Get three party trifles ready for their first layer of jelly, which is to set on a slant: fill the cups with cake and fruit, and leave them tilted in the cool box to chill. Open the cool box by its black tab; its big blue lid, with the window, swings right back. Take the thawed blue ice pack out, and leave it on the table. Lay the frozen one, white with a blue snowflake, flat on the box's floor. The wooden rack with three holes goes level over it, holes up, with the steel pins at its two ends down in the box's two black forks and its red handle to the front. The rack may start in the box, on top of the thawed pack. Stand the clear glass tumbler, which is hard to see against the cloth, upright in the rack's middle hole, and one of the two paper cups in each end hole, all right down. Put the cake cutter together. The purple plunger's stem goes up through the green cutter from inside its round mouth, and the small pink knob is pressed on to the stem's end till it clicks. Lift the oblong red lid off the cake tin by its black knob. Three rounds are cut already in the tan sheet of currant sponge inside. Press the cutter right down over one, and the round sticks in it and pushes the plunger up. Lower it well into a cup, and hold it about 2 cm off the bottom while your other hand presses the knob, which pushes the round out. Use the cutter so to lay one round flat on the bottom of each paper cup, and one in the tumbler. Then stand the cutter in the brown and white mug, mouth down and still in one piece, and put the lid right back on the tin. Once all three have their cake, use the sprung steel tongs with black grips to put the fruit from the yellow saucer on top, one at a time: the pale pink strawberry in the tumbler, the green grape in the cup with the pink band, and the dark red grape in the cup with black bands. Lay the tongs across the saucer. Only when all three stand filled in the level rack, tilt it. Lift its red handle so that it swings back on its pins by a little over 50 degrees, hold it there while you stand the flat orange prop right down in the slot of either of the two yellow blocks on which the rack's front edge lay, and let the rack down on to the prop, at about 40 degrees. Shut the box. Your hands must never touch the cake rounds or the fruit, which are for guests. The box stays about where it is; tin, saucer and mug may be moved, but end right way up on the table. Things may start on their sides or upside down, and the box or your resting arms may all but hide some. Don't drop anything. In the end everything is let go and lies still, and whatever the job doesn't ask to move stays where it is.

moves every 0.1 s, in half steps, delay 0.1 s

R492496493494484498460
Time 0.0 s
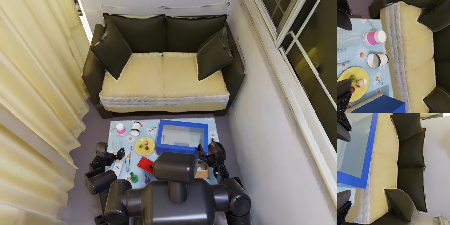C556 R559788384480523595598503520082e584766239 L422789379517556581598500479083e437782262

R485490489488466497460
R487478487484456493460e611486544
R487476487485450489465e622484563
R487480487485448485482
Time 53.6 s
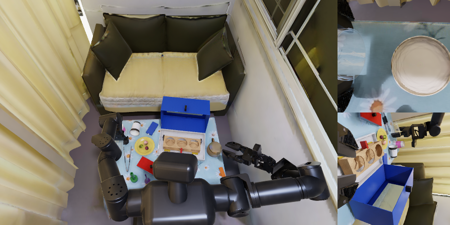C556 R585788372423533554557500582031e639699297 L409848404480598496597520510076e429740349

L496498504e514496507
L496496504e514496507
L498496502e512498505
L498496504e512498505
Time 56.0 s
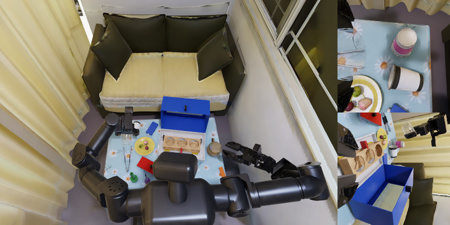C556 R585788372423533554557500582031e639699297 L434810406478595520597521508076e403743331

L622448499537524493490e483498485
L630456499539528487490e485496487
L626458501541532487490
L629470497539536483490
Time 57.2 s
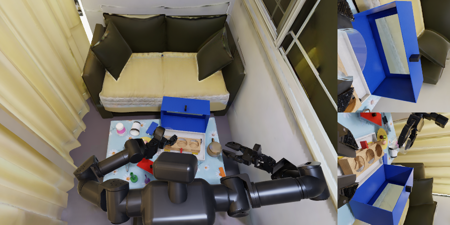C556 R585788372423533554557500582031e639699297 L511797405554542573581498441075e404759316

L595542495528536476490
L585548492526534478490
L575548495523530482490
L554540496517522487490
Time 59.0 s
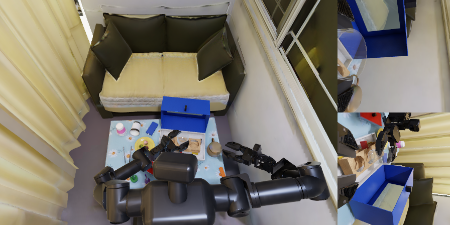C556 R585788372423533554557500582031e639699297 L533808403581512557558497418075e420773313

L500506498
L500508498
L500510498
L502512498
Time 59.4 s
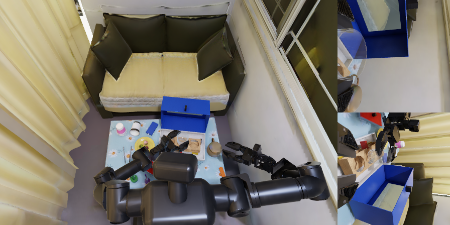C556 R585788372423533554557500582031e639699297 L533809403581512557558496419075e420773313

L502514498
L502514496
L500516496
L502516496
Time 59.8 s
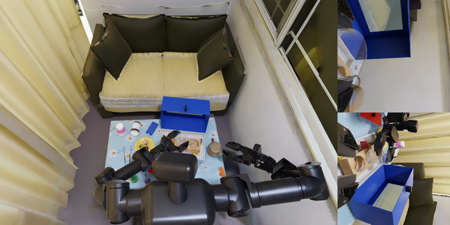C556 R585788372423533554557500582031e639699297 L533811404581512557558496419075e421774313

L502516496
L502516494
L502516494
L502516494
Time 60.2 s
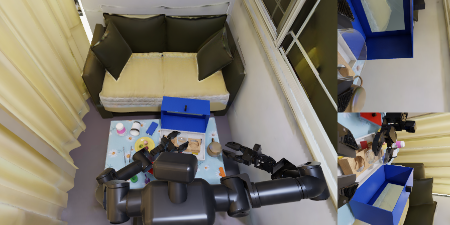C556 R585788372423533554557500582031e639699297 L532814404581512557558496419075e423774313

L504516494
L502514494
L502512494
L502514496
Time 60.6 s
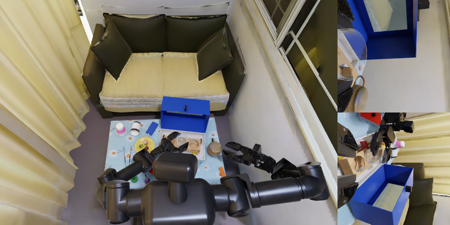C556 R585788372423533554557500582031e639699297 L533816404581512557558496419075e424775313

L504516496
L502516494
L502516494
L502516494
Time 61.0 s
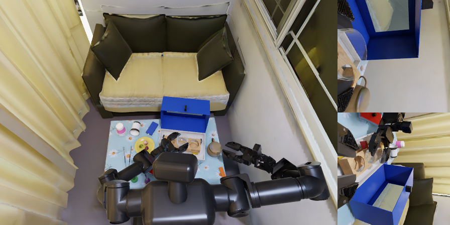C556 R585788372423533554557500582031e639699297 L533818404581512557558496419075e425775313

L502516494
L502514494
L502516496
L504516496
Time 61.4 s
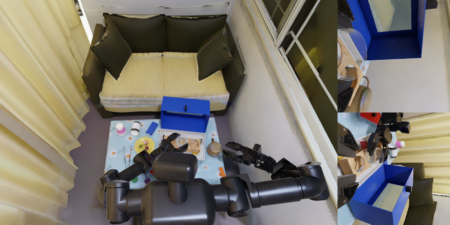C556 R585788372423533554557500582031e639699297 L533820404581512557558496419075e427776313

L502516496
L502512494
L502508494
L502506496
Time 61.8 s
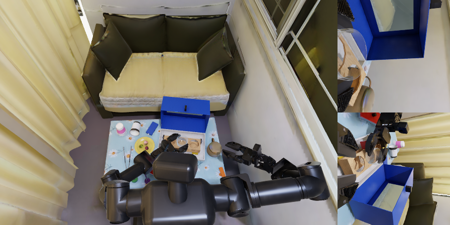C556 R585788372423533554557500582031e639699297 L533822404581512557558496419075e428777313

L502504496
L502504496
L502502496
L502502496
L502502496
L502502496
L502502496
L500502496
L500502496
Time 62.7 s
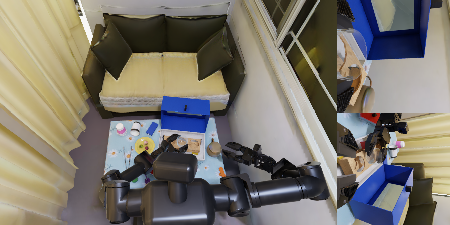C556 R585788372423533554557500582031e639699297 L533822403581512557558496419075e428777313

hold
hold
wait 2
L500502500500500500514
L500502500500500500508
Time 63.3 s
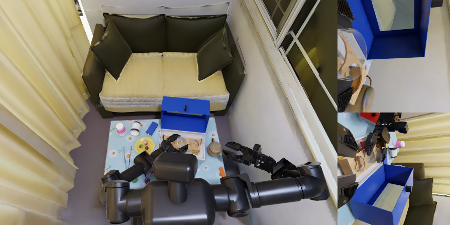C556 R585788372423533554557500582031e639699297 L533822403581512557558496419075e428777313

L500500500500500500506
hold
hold
L498504500
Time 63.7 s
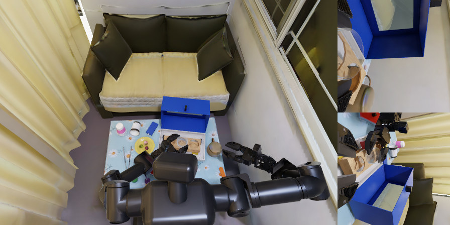C556 R585788372423533554557500582031e639699297 L533822403581512557558496418082e427776312

L498504500
L498504502
L479488486
L460472473
L438464468505506508500
L426460469509512517500
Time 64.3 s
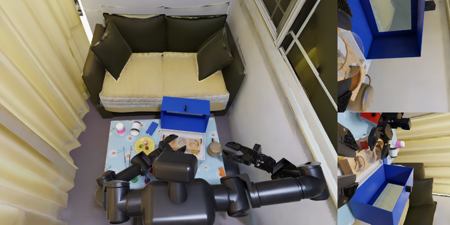C556 R585788372423533554557500582031e639699297 L528819400582512556557497418082e421774311

L426472491518520531500
L437484510523526542500e445450518
L442490524525530544500e460454527
L440488528527528544500
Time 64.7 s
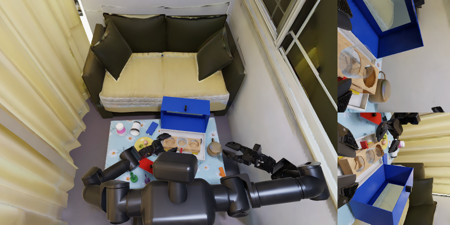C556 R585788372423533554557500582031e639699297 L513816397586528543538521410082e406763312

L438490530529528544500
L442494524527530546500
L440498524525530546500
L440496526527530544500
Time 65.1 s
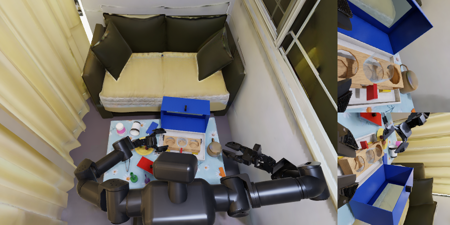C556 R585788372423533554557500582031e639699297 L501816401581549532508546411082e400754317

L440500526527528544500
L438504526525528546500
L440504524525530546500
L438504526527530544500e499478518
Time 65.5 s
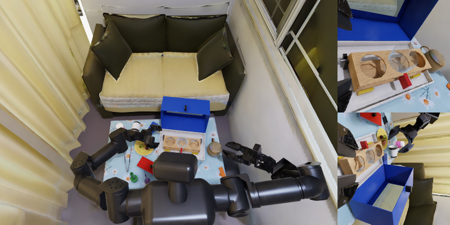C556 R585788372423533554557500582031e639699297 L490817404571566527477557421082e398748322

L438508526527530544500e499482514
L438508526525528544500
L440508526525528546500
L440512524525530546500
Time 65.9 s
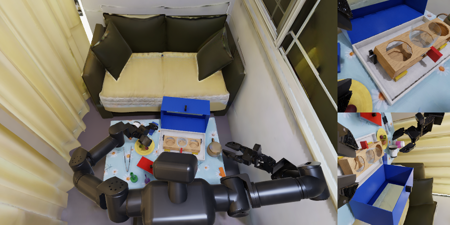C556 R585788372423533554557500582031e639699297 L478820409553581527443557440082e398744325

L440516524525530546500
L440518524525530546500
L440520520525530544500
L440520520525530544500
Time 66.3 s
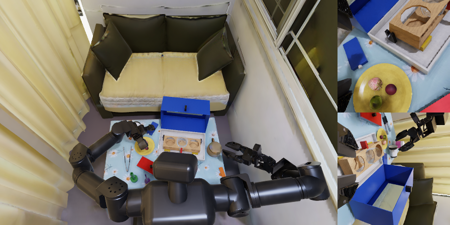C556 R585788372423533554557500582031e639699297 L463824414528589535414540468082e398740328

L440522520525530546500
L442522520525530546500
L442524520523530544500
L443526518523530544500
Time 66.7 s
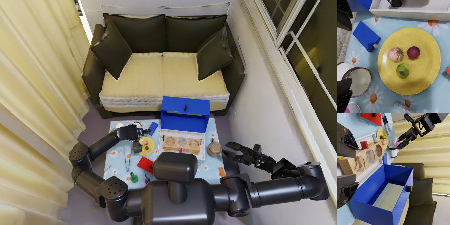C556 R585788372423533554557500582031e639699297 L451829418508588547401513493082e398739328

L445526518523528544500e500510494
L449526514521528542500e501514492
L463522509514520531500
L474518504510514523500
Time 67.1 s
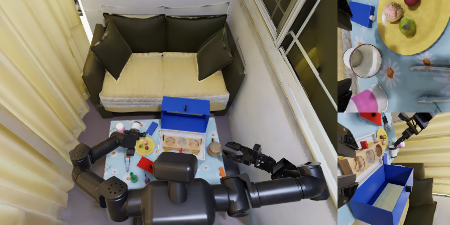C556 R585788372423533554557500582031e639699297 L441832422495581558401487509082e398740328

L486510503505508510500
L494508498
hold
hold
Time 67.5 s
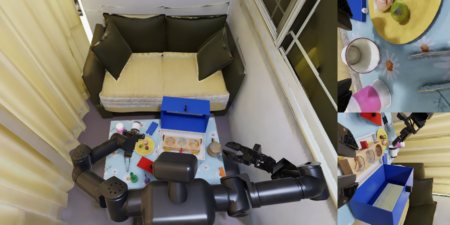C556 R585788372423533554557500582031e639699297 L439834423493579561403480514082e398740327

hold
hold
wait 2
L499518514500496500500
L498536530500494500500
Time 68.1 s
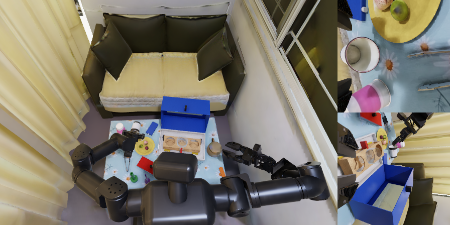C556 R585788372423533554557500582031e639699297 L438834423492579561403480513082e399741328

L499546536
L497548538
L496540530
L498530522
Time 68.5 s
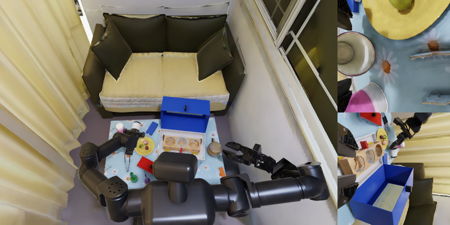C556 R585788372423533554557500582031e639699297 L437844431491579561403480511082e406745332

L499516510500498502494
L502504504500498500494
L504500500500500500494
L502500500500500500487
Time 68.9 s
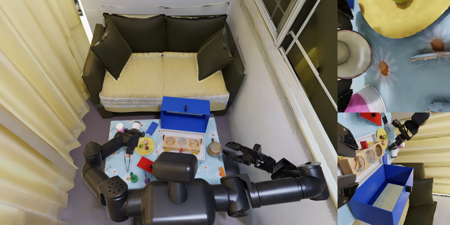C556 R585788372423533554557500582031e639699297 L437846432490579561403480511078e408746334

L502500500500500500487
L502500500500500500487
L502500500500500500487
L502500500500500500494
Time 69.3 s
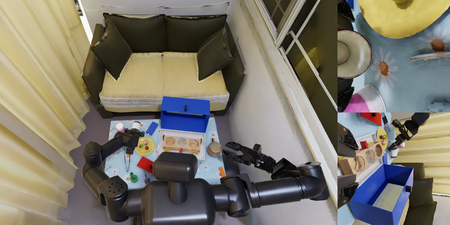C556 R585788372423533554557500582031e639699297 L437845432490579561403480511074e408746334

L502500500500500500494
L502500500500500500494
L502500500500500500504
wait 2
L502474500
L502448500
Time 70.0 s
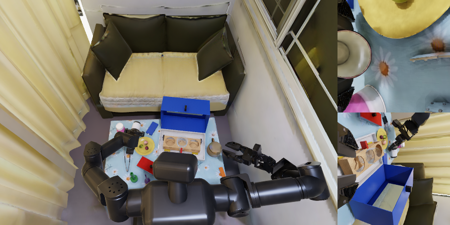C556 R585788372423533554557500582031e639699297 L437845431490579560403479511074e407745334

L502418506
L503406508
L530408494498494494500
L554412480495488490500
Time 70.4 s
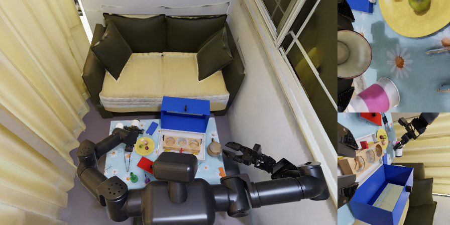C556 R585788372423533554557500582031e639699297 L438830430489580559402480509074e403740333

L583418466491486485500
L591420460489484483500
L601424457487482481500
L603424457487482481500
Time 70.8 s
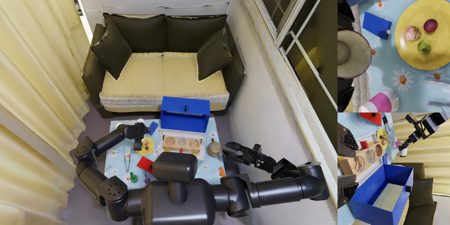C556 R585788372423533554557500582031e639699297 L453817422490585552401489499074e403738335

L605426457485478481500
L607430457485476479500e539522521
L611434458484474475500e547526521
L614444452480472473500
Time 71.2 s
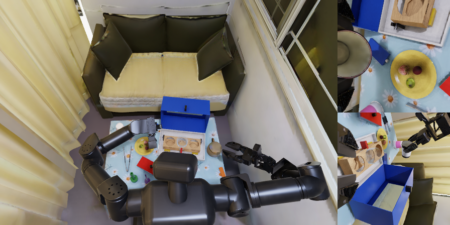C556 R585788372423533554557500582031e639699297 L473804413493591540402501483074e410740339

L614446454478470472500
L615448456478470472500
L615454456476468470500
L619458456474464468500e564502529
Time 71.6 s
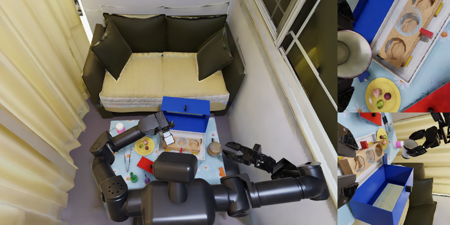C556 R585788372423533554557500582031e639699297 L498793402506597523411515457074e423744344

L615470458472462468500e562496526
L611474466474464470500
L604488469472464468500
L600496471470462468500
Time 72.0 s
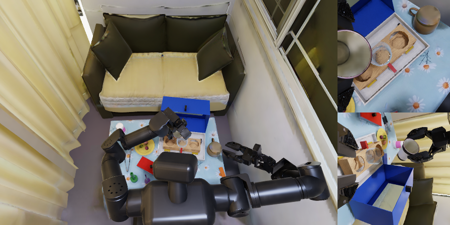C556 R585788372423533554557500582031e639699297 L521788394524597508431523431074e436746348

L592510476470460468500e548514501
L590516480470462468500e540512499
L575528487472462472500
L573536489470462470500
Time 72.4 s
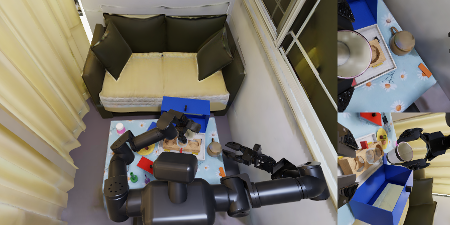C556 R585788372423533554557500582031e639699297 L538790391542591499454520413074e445751347

L560556498468462468500
L550568507470462468500
L529574514474466474500e513542465
L517572515477472478500e504528474
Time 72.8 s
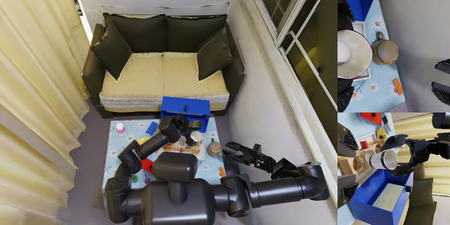C556 R585788372423533554557500582031e639699297 L551803392563577496485507401074e453762339

L503554520485480485500
L501542512487486489500
L504518506492492493500
L502504504e496496504
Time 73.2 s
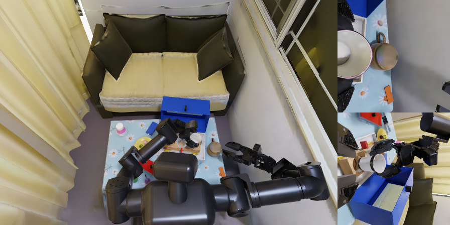C556 R585788372423533554557500582031e639699297 L552811395570572496495499400074e453765336

Le494494506
L496500504
L496500504
L496500502
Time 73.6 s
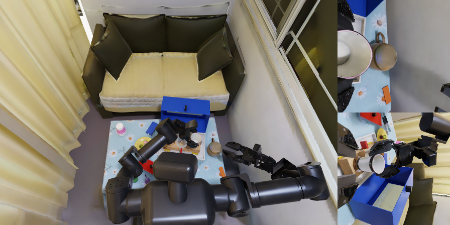C556 R585788372423533554557500582031e639699297 L552811395570571496496499400074e453765336

L496500502
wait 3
L500508502498500498500
L500518502496500494500
L498528502496500496500
L498532500e492494505
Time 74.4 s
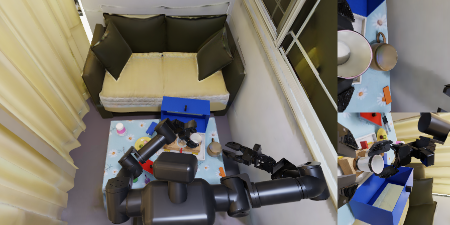C556 R585788372423533554557500582031e639699297 L552814395571570495495498400074e452765336

L500532500e489490509
L498532502
L498532502
L500530500
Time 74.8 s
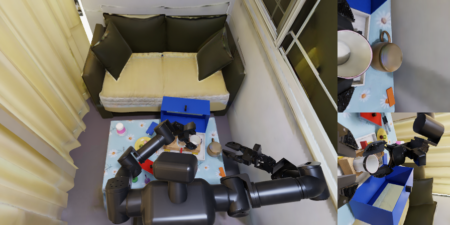C556 R585788372423533554557500582031e639699297 L552820395572570495496498400074e452765336

L500532498
L500532498e498494506
L500520498e495492508
L498506502
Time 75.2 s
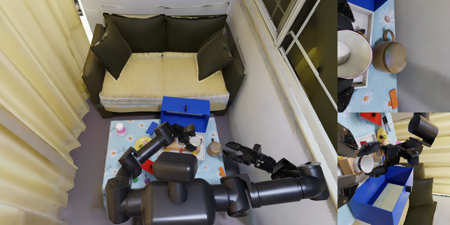C556 R585788372423533554557500582031e639699297 L552825395572569495496497400074e452765336

hold
hold
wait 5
L500500500500500500514
L500500500500500500509
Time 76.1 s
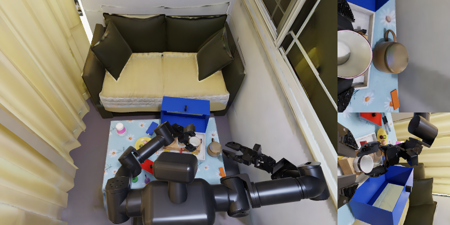C556 R585788372423533554557500582031e639699297 L552826395572570495496497400074e452764337

L500500500500500500508
hold
hold
hold
